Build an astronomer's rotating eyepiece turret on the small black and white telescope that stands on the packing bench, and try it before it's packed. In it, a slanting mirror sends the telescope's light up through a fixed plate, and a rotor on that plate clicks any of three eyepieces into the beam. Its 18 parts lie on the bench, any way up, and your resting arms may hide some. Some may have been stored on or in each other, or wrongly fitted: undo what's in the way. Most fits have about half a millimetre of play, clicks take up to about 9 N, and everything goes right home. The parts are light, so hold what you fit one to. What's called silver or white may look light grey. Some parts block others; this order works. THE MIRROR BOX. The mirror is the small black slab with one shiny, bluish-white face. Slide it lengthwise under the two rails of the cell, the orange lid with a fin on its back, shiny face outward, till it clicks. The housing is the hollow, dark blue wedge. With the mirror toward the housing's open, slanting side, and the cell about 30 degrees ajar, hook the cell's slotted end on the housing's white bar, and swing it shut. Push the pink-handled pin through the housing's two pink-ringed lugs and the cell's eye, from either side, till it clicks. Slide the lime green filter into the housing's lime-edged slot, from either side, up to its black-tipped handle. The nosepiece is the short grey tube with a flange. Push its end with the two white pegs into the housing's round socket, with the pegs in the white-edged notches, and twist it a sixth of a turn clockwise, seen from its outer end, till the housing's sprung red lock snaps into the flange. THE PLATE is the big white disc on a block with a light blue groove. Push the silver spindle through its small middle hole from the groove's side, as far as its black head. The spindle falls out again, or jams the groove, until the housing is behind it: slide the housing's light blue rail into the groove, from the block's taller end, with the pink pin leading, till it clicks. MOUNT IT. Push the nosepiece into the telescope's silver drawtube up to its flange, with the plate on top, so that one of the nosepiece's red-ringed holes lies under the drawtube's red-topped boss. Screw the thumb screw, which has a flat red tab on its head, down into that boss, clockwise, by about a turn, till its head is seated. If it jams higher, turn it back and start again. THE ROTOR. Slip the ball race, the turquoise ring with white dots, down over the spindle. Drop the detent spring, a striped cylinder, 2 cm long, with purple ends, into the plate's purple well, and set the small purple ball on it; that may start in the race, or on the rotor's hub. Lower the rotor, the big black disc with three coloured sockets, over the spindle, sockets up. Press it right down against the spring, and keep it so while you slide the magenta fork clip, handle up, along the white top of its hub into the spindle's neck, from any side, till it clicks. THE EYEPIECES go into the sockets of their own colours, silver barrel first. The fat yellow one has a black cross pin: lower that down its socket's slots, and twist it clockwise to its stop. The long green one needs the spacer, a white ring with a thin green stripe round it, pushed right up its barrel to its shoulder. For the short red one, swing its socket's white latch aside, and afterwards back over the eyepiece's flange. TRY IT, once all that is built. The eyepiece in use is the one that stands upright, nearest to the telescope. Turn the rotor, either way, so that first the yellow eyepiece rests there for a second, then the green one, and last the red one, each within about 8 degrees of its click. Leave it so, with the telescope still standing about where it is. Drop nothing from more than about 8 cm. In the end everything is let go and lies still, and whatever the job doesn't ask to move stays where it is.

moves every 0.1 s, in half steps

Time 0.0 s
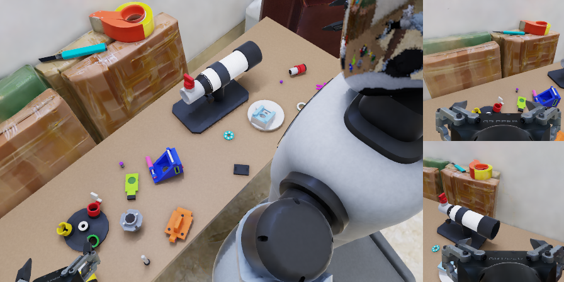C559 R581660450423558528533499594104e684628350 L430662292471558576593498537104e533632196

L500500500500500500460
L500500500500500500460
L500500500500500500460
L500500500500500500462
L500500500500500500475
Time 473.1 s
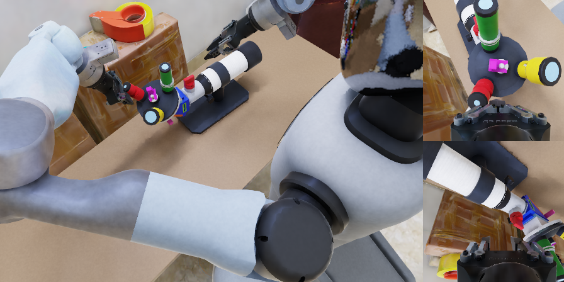C559 R498675429430571506482491402037e628573429 L448688396528593524529516406000e443586294

L500504500
L499506496
L498508491
L496508490
L499508493
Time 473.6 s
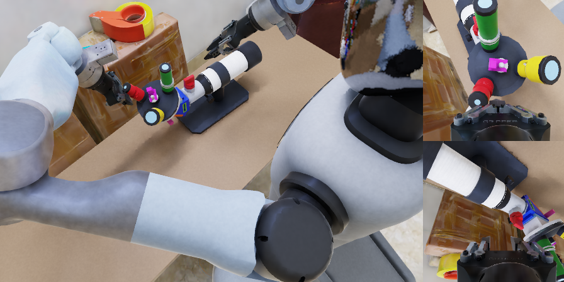C559 R498675429430571506482491402037e628573429 L448688395528593524529516406000e442587293

L499506496
L499506496
L499506496
L499506496
L500504497
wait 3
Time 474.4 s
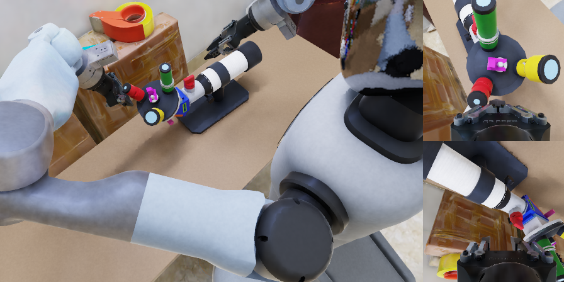C559 R498675429430571506482491402037e628573429 L448689395528593524529516405000e442587293

hold
hold
hold
hold
hold
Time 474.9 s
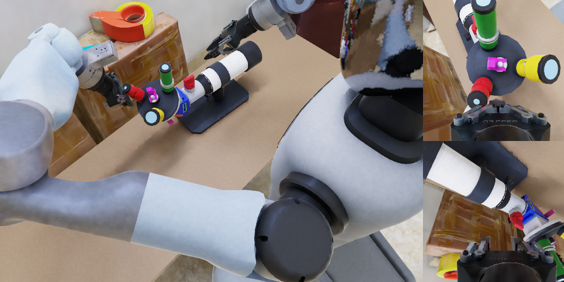C559 R498675429430571506482491402037e628573429 L448689395528593524529516405000e442587293

hold
hold
hold
hold
L501500504
L501498510
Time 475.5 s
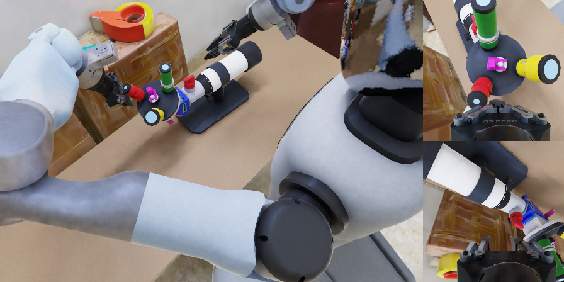C559 R498675429430571506482491402037e628573429 L448689395528593524529515405000e442587294

L502494520
L504488529
L504486534
L505486530
L508486530
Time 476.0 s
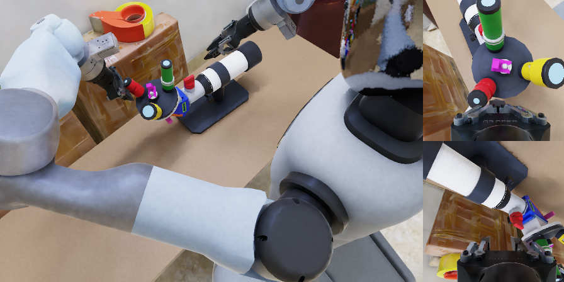C559 R498675429430571506482491402037e628573429 L447688399528593523529514405000e443587299

L514482533
L518480538
L515482529
L514486522
L517486522
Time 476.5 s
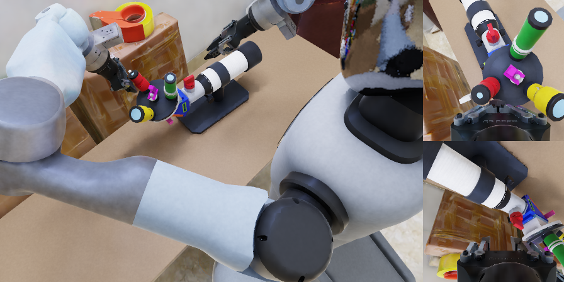C559 R498675429430571506482491402037e628573429 L450685405528593523529515405000e444586303

L524482527
L521482524
L521482521
L524482521
L529482520
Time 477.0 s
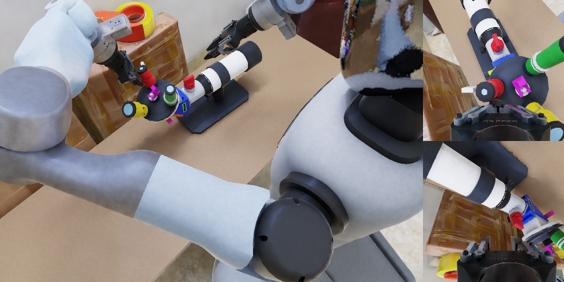C559 R498675429430571506482491402037e628573429 L455683409528593523529515406000e446585306

L533482519
L533482516
L532482515
L531484510
L529486509
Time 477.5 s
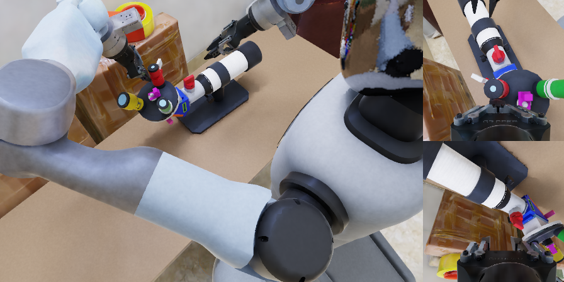C559 R498675429430571506482491402037e628573429 L461681411528593523529515406000e447583307

L529486509
L526488509
L525488507
L524490503
L523490501
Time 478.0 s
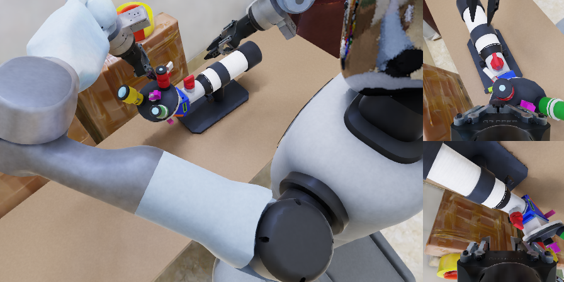C559 R498675429430571506482491402037e628573429 L465680411528593523529515406000e447582307

L520490501
L517490501
L515492502
L514492501
L513492499
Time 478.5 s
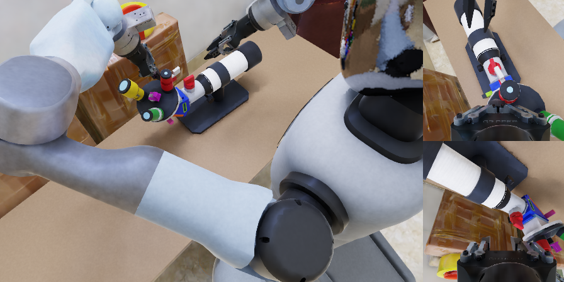C559 R498675429430571506482491402037e628573429 L468679410528593523529515405000e447581306

L511492501
L513492499
L513492499
L513492499
L507492505
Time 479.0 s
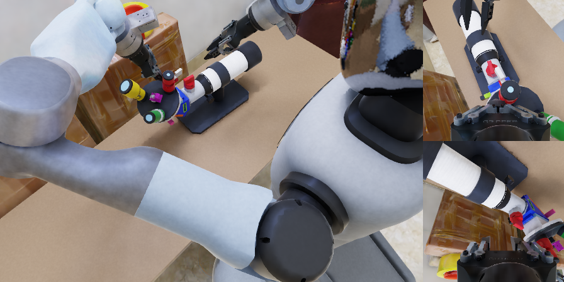C559 R498675429430571506482491402037e628573429 L469679409528593523529515405000e447581306

L502492509
L499492511
L501494513
L502496509
L502496506
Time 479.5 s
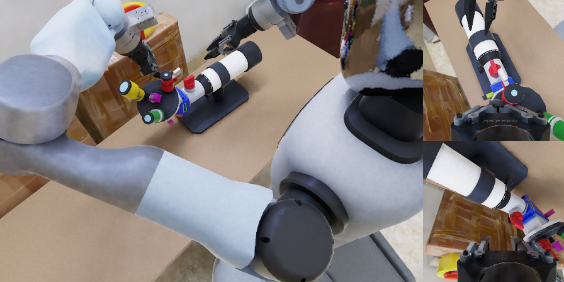C559 R498675429430571506482491402037e628573429 L469679411528593524529515406000e447581306

L504496504
L504496504
L505496503
L505496503
L503498503
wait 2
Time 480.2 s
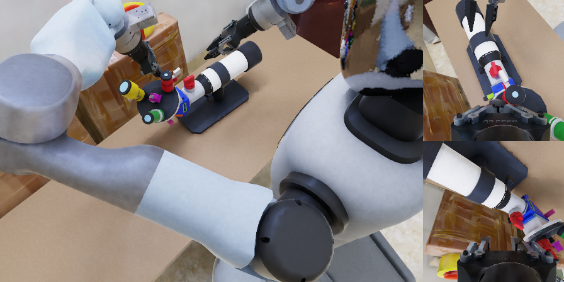C559 R498675429430571506482491402037e628573429 L469678411528593524529515405000e447581307

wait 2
L493474493
L485450486
L475430487
L474430486
L474432486
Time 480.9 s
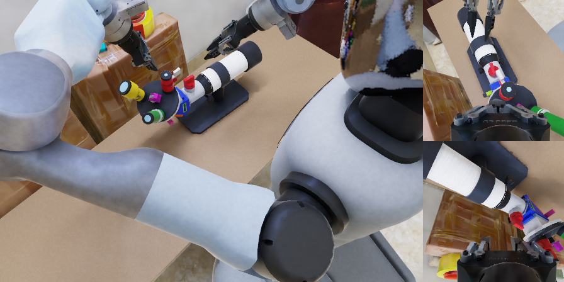C559 R498675429430571506482491402037e628573429 L466666407529593523528515405000e448576302

L475432487
L475432487501500501540
L474430486501500501540
L481456493501498501540
L490482501503498500534
